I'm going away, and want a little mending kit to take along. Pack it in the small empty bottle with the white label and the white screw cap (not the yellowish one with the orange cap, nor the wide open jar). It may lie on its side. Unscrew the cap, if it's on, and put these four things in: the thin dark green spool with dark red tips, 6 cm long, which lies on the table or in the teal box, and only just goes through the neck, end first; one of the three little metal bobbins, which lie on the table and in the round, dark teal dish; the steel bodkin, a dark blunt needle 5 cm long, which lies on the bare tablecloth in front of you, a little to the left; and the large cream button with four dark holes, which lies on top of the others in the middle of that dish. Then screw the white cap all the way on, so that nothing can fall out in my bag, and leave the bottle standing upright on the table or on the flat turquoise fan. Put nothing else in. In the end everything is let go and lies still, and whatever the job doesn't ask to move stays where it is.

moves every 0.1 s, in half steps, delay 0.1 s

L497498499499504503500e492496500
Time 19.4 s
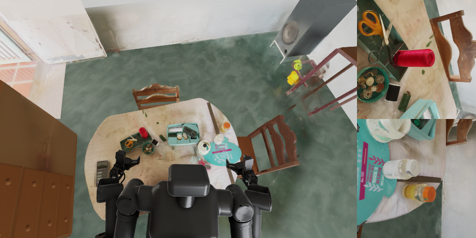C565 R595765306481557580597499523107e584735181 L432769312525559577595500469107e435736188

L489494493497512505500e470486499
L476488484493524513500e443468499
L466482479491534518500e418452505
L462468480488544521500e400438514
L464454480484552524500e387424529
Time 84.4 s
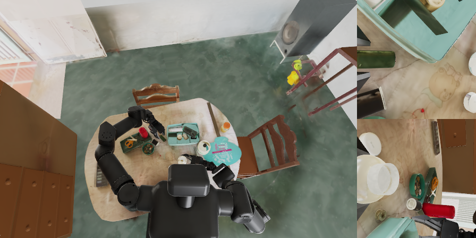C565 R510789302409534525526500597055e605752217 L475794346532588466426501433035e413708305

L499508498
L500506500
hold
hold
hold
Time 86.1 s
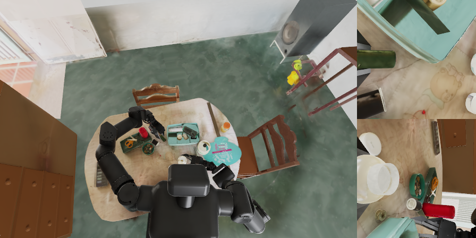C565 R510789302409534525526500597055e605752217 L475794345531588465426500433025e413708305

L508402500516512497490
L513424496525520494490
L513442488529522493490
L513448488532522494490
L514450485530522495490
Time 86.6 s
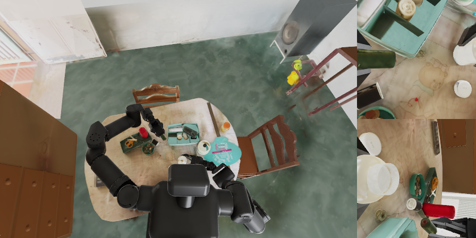C565 R510789302409534525526500597055e605752217 L477777343529593477417513446025e405699300

L515450487530522495490
L513452488530524495490
L514450485530524495490
L514452485530522495490
L514454485529522493490
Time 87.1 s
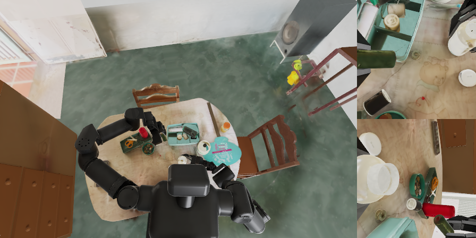C565 R510789302409534525526500597055e605752217 L481765339531595498408529473025e398694294

L517460482529524493490
L519464479530522495490
L520474477526520496490
L519482479522516495490
L517488482518514497490
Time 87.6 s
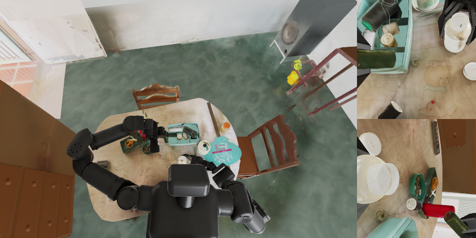C565 R510789302409534525526500597055e605752217 L485758334536593513407536497025e394692289

L517492482518514497490
L519494479520514496490
L518496476518514497490
L511496482510508499490
L512498484512508498490
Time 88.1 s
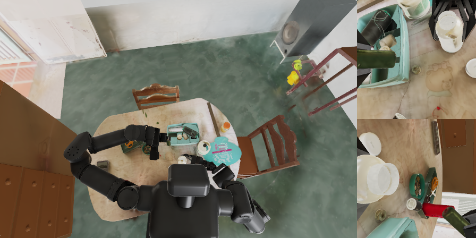C565 R510789302409534525526500597055e605752217 L489757329540589523409538514025e392692286

L516498483516512497490
L518498476516514497490
L512500484512508498490
L513500481511508496490
L516500478515512495490
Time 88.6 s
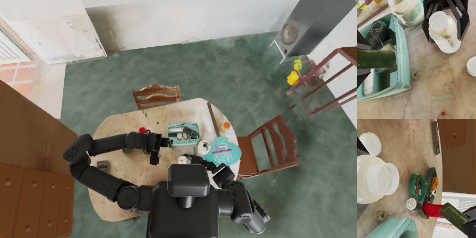C565 R510789302409534525526500597055e605752217 L493757325544584530411537528025e391693284

L518500476516514497490
L511500482510508499490
L511498482512508498490
L515498481516512497490
L519500473516514497490
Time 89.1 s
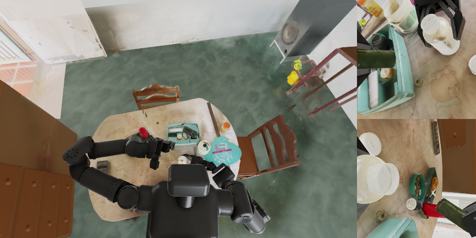C565 R510789302409534525526500597055e605752217 L497757321550579537416533542025e390695282

L511500482510508497490
L513500481510510497490
L515500481516512497490
L519500473516514497490
L512500479510508497490
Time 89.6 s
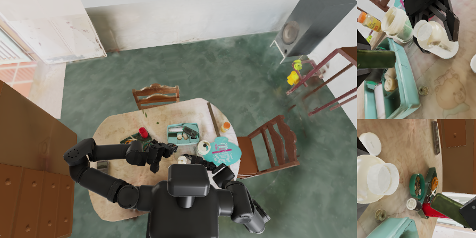C565 R510789302409534525526500597055e605752217 L501757316556572541422528556025e390697281

L513500481510508497490
L517500480516512497490
L519500475516514497490
L512500479510510497490
L513500481510510497490
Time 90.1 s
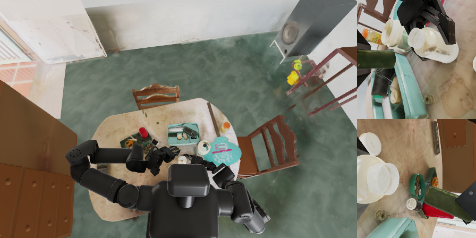C565 R510789302409534525526500597055e605752217 L505756312561566544429522567025e390699281

L513500481514510498490
L516500478512510498490
L514500479510510497490
L508500487508506498490
L507502487506506498490
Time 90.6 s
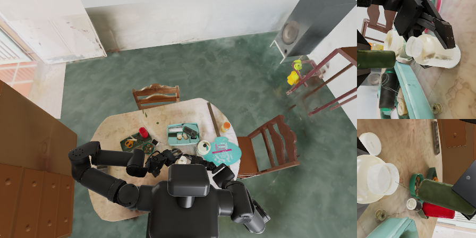C565 R510789302409534525526500597055e605752217 L509756308567559545436515575025e390702281

L509500489508506498490
L508502487508506498490
L510502486508508498490
L508502487508508498490
L507502489506506500490
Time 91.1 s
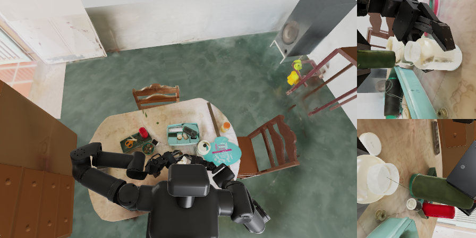C565 R510789302409534525526500597055e605752217 L511757305570555546441510580025e390703281

L505502490504504501490
L506502492506504498490
L506506492506504498490
L506506492504504499490
L504506492506506498490
